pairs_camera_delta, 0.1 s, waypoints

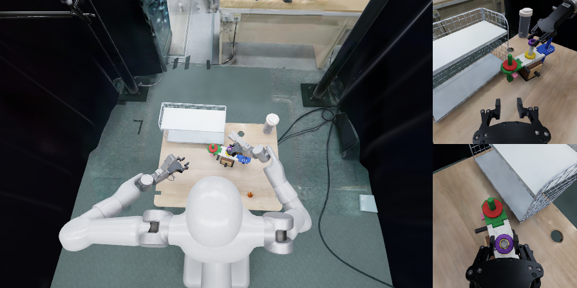R 82 27 1316, -58 -10 81, 56 -77 31, 35. L -181 101 1257, 65 -38 66, 68 67 -28, 31. Camera 1415, -1 -38 -92

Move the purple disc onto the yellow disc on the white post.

R: position x=+0 y=+4 z=+11 rotation rx=+0.1 ry=+0.0 rz=+0.0 grip=-35 | L: position x=+0 y=+0 z=+1 rotation rx=+0.0 ry=+0.1 rz=+0.0 grip=+1
